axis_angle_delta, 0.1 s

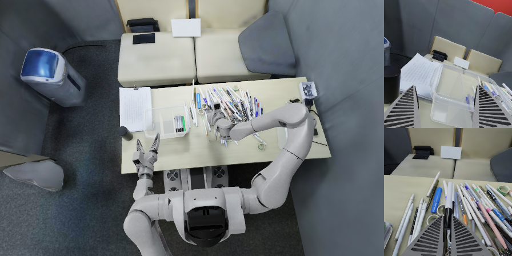R 550 -106 120, 67 11 -73, 14 -99 -2, 13. L 354 272 207, 93 3 -37, 15 -94 31, 119. Camera 33 34 1272, 32 -1 -95, -6 -100 -1

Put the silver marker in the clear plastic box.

right position: -2.6 3.8 4.0; rotation: 0.21 0.77 0.60 2.6; gripper: 0.7
left gripper: 11.9
